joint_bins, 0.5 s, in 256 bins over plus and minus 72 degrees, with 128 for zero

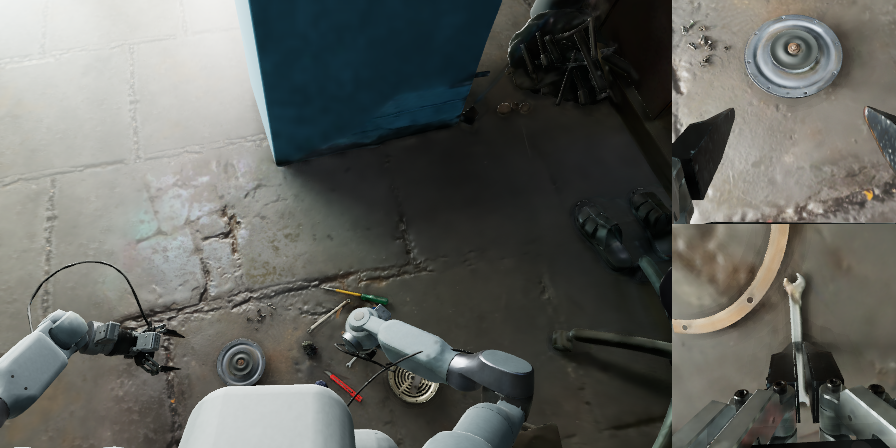R joints -27 58 -53 78 140 7 59, 352 -147 10, 0 0 -100, -69 -72 0, 6. L joints 25 -19 50 -72 -31 -28 55, 328 333 171, 0 -69 -72, -100 0 0, 81. Camera 38 -50 1453, 46 -2 -89, -2 -100 2

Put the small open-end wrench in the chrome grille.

131 118 129 144 129 127 134 0 128 128 128 128 128 128 128 202
